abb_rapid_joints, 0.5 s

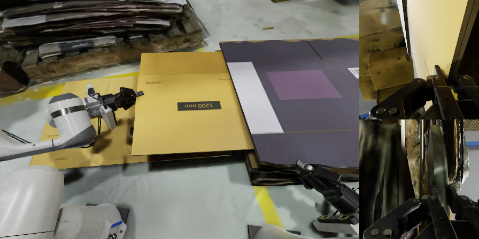R joints 24 -61 -126 -162 7 123 -46, 255 -367 128, 64 77 4, 2 -7 100, 18. L joints -78 -75 102 -151 -47 173 57, 508 248 144, 58 -78 -24, -5 26 -96, 15. Camera 72 -10 684, 51 10 -86, 11 -99 -5
T_ROB_R: MoveAbsJ [23.8,-61.2,-126.1,-161.6,7.4,122.6,-46.4], vmax, fine, tool0;
T_ROB_R: g_MoveTo 18.2;
T_ROB_L: MoveAbsJ [-78.1,-75.3,101.8,-151.1,-47.3,172.6,57.5], vmax, fine, tool0;
T_ROB_L: g_MoveTo 15.4;

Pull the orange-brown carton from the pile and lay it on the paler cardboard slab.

T_ROB_R: MoveAbsJ [23.3,-63.8,-126.3,-160.5,8.2,121.2,-45.4], vmax, fine, tool0;
T_ROB_R: g_MoveTo 0.2;
T_ROB_L: MoveAbsJ [-72.8,-64.7,106.9,-147.6,-41.4,156.5,53.1], vmax, fine, tool0;
T_ROB_L: g_MoveTo 0.0;
